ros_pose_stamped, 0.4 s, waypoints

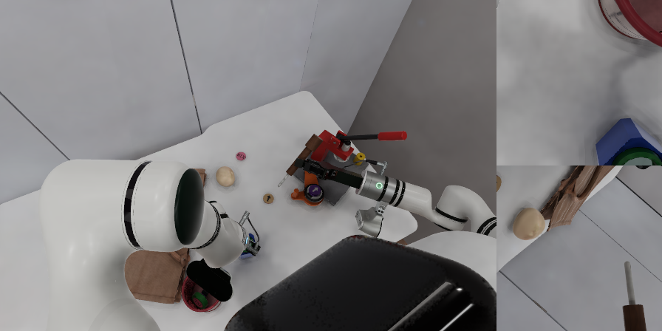R 346 -198 218, 76 65 -2, -44 52 73, 17. L 281 -19 55, 12 -22 -97, 87 49 0, 41. Camera 103 65 776, 45 -23 -86, -46 -89 0
right_pose: {position: {x: 0.3458, y: -0.1975, z: 0.2178}, orientation: {x: 0.038, y: 0.712, z: 0.486, w: 0.506}}
right_gripper: {position: 0.0167}
left_pose: {position: {x: 0.2814, y: -0.0190, z: 0.0554}, orientation: {x: 0.503, y: 0.855, z: -0.065, w: 0.110}}
left_gripper: {position: 0.0411}

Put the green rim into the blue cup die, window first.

right_pose: {position: {x: 0.3457, y: -0.1974, z: 0.2177}, orientation: {x: 0.038, y: 0.712, z: 0.486, w: 0.506}}
right_gripper: {position: 0.0002}
left_pose: {position: {x: 0.2826, y: -0.0190, z: 0.0556}, orientation: {x: 0.503, y: 0.855, z: -0.065, w: 0.110}}
left_gripper: {position: 0.0561}
